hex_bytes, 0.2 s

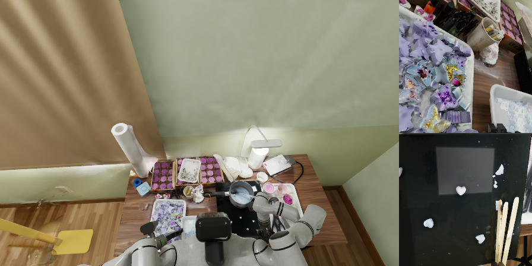R 330 1183 195, 23 91 -34, 97 -22 6, 1. L -141 1185 252, 52 72 46, 80 -60 4, 5. Camera 1276, -2 78 63, 100 3 0

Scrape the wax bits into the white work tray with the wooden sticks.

8017FD80F800800800FFF7D77DF85C800800800FFF
